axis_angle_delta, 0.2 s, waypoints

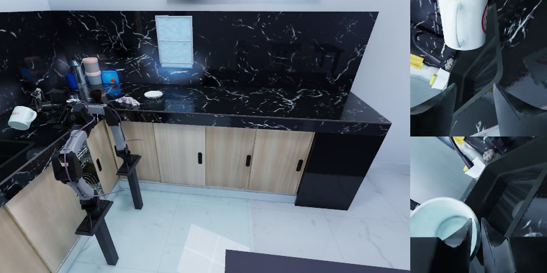R 430 -17 120, 68 72 17, 52 -30 -80, 11. L 231 24 94, 100 2 5, 6 -51 -86, 45. Camera -712 956 649, 10 -85 -52, -99 -12 0

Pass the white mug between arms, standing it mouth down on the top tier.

right position: -0.5 1.7 -1.8; rotation: 0.49 0.71 0.51 8.5; gripper: 0.0
left position: 0.6 1.2 1.7; rotation: 0.97 -0.22 -0.07 3.8; gripper: 4.6
